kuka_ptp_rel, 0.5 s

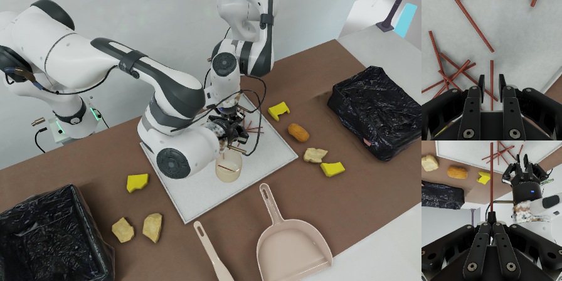R joints 3 24 27 -87 45 103 75, 509 59 255, -39 71 -58, -87 -49 0, 2. L joints -35 -1 -9 -135 4 126 19, 360 127 43, -9 15 -99, -88 -48 1, 23. Camera 906 -237 961, -46 24 -85, 46 89 0

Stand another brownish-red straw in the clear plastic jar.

R: PTP_REL {A1 -0.68, A2 1.65, A3 -0.10, A4 -3.22, A5 -0.01, A6 2.68, A7 -3.84}
R: GRIP(0.0)
L: PTP_REL {A1 0.02, A2 1.62, A3 -0.04, A4 -0.70, A5 0.44, A6 2.25, A7 -0.46}
L: GRIP(22.2)
